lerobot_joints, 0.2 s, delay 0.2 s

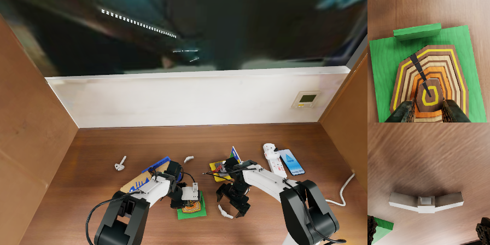R joints 21 101 61 -58 -18 64, 222 -104 51, -25 23 -94, -69 -72 0, 87. L joints -21 95 50 -36 28 72, 248 74 46, -3 -49 -87, -100 7 0, 21. Camera -49 68 882, 69 2 -72, 0 -100 -3
{"right_j1.pos": 21.4, "right_j2.pos": 100.9, "right_j3.pos": 60.7, "right_j4.pos": -58.2, "right_j5.pos": -17.8, "right_j6.pos": 64.4, "right_grip.pos": 100, "left_j1.pos": -21.0, "left_j2.pos": 95.4, "left_j3.pos": 49.7, "left_j4.pos": -35.6, "left_j5.pos": 28.2, "left_j6.pos": 71.9, "left_grip.pos": 24}

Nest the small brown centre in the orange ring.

{"right_j1.pos": 21.4, "right_j2.pos": 100.9, "right_j3.pos": 60.7, "right_j4.pos": -58.2, "right_j5.pos": -17.8, "right_j6.pos": 64.4, "right_grip.pos": 100, "left_j1.pos": -21.0, "left_j2.pos": 96.6, "left_j3.pos": 49.9, "left_j4.pos": -35.7, "left_j5.pos": 28.0, "left_j6.pos": 73.1, "left_grip.pos": 11}
